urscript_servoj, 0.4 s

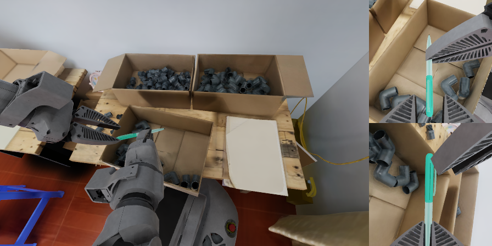R joints -2 -36 -107 -137 4 -68 8, 282 104 156, 68 45 -58, 48 32 82, 7. L joints -43 76 130 -122 -77 50 -21, 240 182 186, 28 -42 -86, -83 -56 0, 34. Base. Camera 148 -101 571, 43 25 -87, 38 -92 -8
servoj([-0.0425, -0.6271, -1.8664, -2.3967, 0.0773, -1.1934, 0.1483]) # right
rq_move(241) # right
servoj([-0.7480, 1.3252, 2.2614, -2.1283, -1.3427, 0.8810, -0.3730]) # left
rq_move(182) # left
set_base([0.000, 0.000, 0.0000])

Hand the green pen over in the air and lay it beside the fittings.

rq_move(253) # right
servoj([-0.6708, 1.2445, 2.2563, -2.0833, -1.3876, 0.8144, -0.3065]) # left
rq_move(179) # left
set_base([0.000, 0.000, 0.0004])
